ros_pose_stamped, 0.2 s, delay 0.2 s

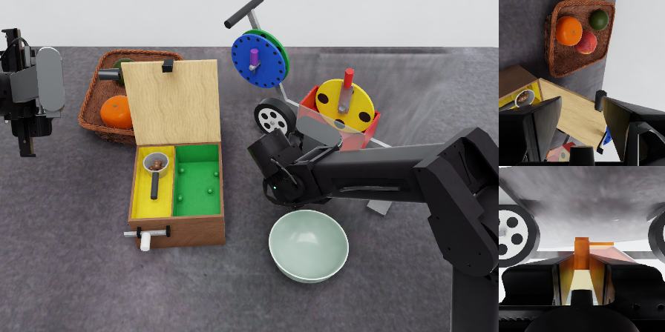R 415 -157 96, 73 -47 -50, 54 84 0, 16. L 385 292 278, 73 -21 -65, 68 6 73, 43. Camera -138 0 753, 63 -1 -78, 0 -100 1
right_pose: {position: {x: 0.4149, y: -0.1566, z: 0.0960}, orientation: {x: 0.244, y: 0.830, z: -0.140, w: 0.481}}
right_gripper: {position: 0.0161}
left_pose: {position: {x: 0.3850, y: 0.2916, z: 0.2778}, orientation: {x: 0.656, y: 0.630, z: 0.207, w: 0.361}}
left_gripper: {position: 0.0429}

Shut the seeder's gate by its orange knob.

right_pose: {position: {x: 0.4172, y: -0.1525, z: 0.0951}, orientation: {x: 0.240, y: 0.833, z: -0.138, w: 0.479}}
right_gripper: {position: 0.0366}
left_pose: {position: {x: 0.3850, y: 0.2917, z: 0.2777}, orientation: {x: 0.655, y: 0.631, z: 0.207, w: 0.361}}
left_gripper: {position: 0.0444}
